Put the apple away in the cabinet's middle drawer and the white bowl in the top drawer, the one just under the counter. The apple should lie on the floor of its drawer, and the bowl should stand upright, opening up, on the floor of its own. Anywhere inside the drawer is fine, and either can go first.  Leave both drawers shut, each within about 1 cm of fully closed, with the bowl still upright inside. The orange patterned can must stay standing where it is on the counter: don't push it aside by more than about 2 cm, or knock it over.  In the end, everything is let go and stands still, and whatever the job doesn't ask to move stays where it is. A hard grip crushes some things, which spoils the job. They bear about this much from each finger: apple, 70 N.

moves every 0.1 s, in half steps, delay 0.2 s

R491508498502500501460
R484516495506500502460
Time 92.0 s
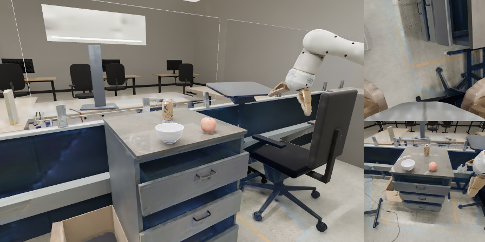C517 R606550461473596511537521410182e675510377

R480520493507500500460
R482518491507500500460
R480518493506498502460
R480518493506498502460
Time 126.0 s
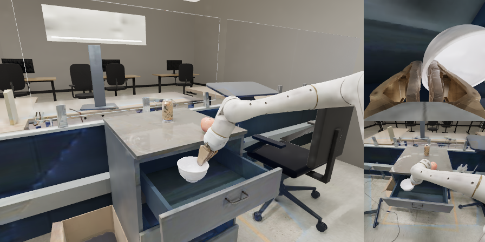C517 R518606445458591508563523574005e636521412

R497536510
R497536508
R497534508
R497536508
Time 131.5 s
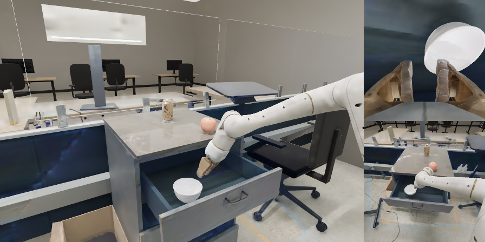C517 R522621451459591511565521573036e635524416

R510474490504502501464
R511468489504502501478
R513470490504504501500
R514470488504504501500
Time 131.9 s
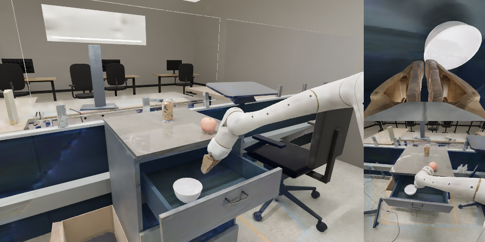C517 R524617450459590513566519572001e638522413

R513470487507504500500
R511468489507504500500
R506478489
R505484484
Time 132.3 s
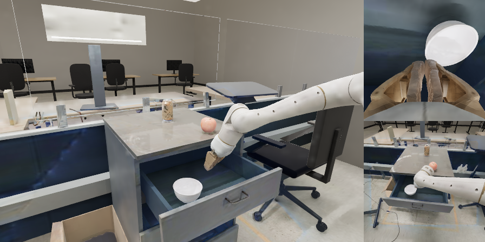C517 R527612448460590518569517571000e641519409

R508488476504502501500
R511484473507504500500
R508484470507502500500
R506484469504502501500
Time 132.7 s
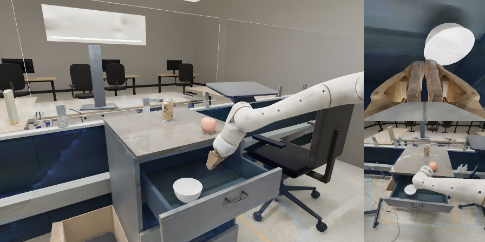C517 R529610445460589521570515570000e643517406

R506488469504502501500
R506492469504502501500
R506494466504502501500
R506494466504502501500
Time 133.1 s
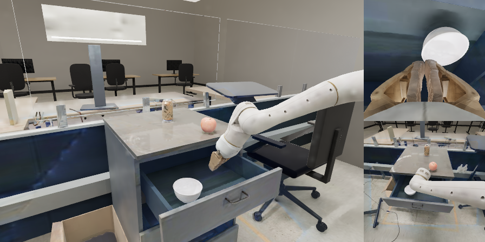C517 R530608440460588524572514568000e646515402

R506494466506502499500
R506494469506502499500
R504494468506502502500
R506494466
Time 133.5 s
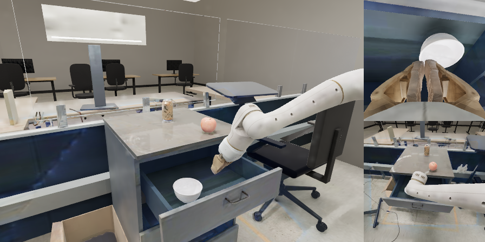C517 R532608434461588528574512567000e647513399

R504494465504500501500
R504494468504502501500
R504496468504502501500
R504496468506502502500
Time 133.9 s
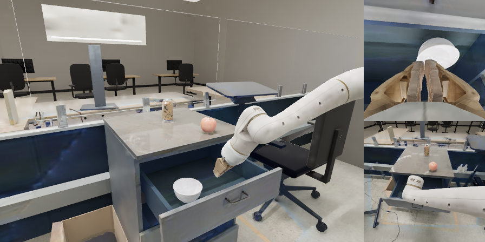C517 R533608428461587531575510565000e648512396

R506494466507502500500
R506494466
R504494468504500501500
R506496469504502501500
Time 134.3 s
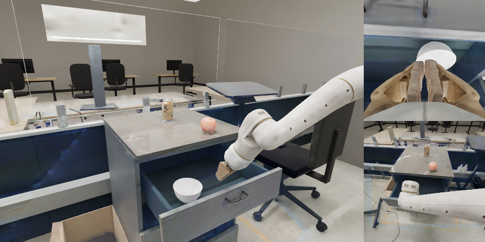C517 R535608423462586535577508564000e649511394

R504496468504502501500
R504496468506502502500
R506494466506502502500
R506494466
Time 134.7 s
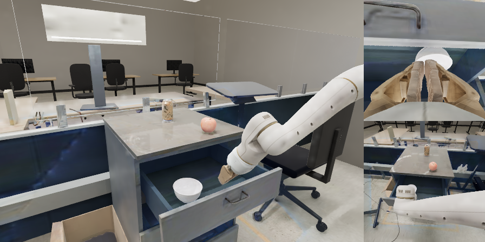C517 R536608417462585537578507562000e649510392

R504496468504500501500
R506498469506502502500
R504498468506502502500
R506496466506502499500
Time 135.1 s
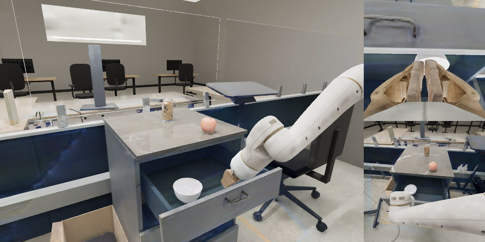C517 R538608411462583541579506561000e650510390

R503496467504500501500
R499504469506502502500
R498510473506502502500
R496516469507502500500
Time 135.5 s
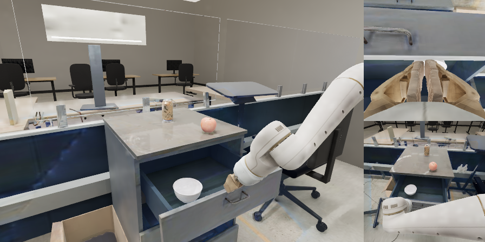C517 R539608406463582544581505559000e648510389

R496518472507502500500
R495518471504500501500
R493522482504502501500
R490526490
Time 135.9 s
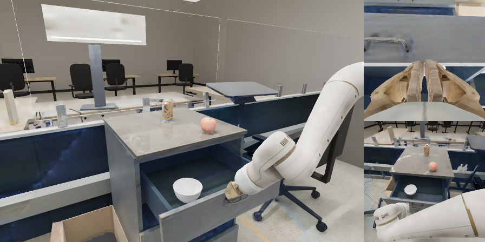C517 R539611401464579549582503557000e643510391

R489530489503500500500
R487528490504502501500
R489528489504502501500
R488528493504500501500
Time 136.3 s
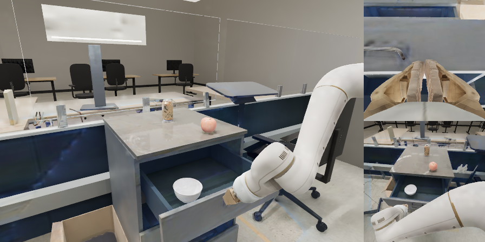C517 R537616400464577552584502555000e636511394

R484528498503500500500
R484528501503502500500
R484528501504502501500
R487522500
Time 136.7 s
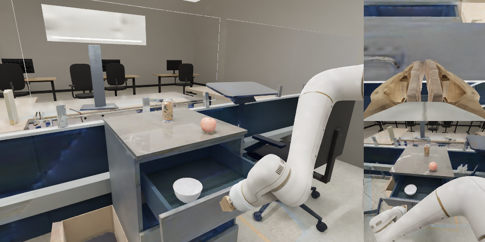C517 R534621400464576555584501553000e627514398

R488514509
R485506519
R483506522500502500500
R484504521
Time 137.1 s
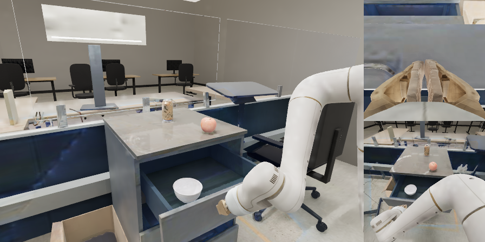C517 R532625401464574556585500553000e621516401

R487502517
R485500519
R483498522
R485498523
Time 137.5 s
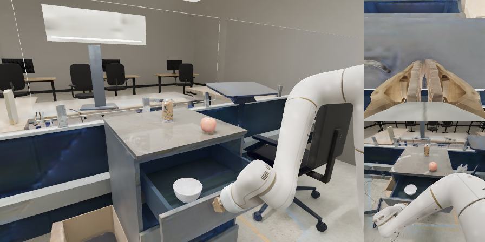C517 R529626405465575557585500553000e619516402

R486498522
R486498525
R482498529502500501500
R482498529
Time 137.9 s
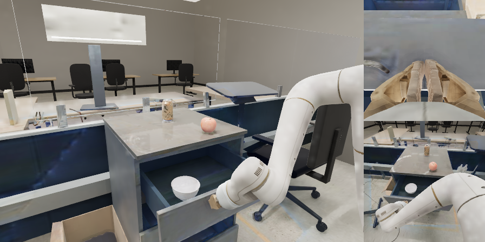C517 R526626409465575556585500553000e619517404

R487498523
R489498521502502501500
R486498525
R482498529503500502500
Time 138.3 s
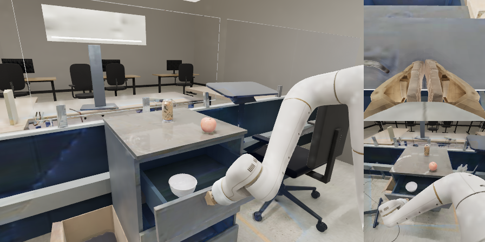C517 R524626414465574557585500553000e618518405

R482498529
R484498528
R484498528502502501500
R482498529
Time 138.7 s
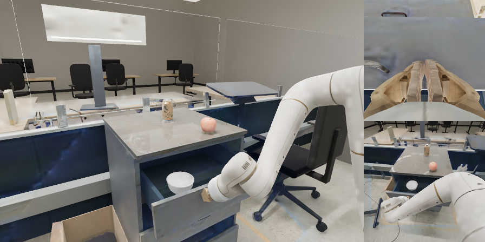C517 R521626419464573558585500553000e617519406

R482498529503500502500
R482498529
R484498528
R484498528
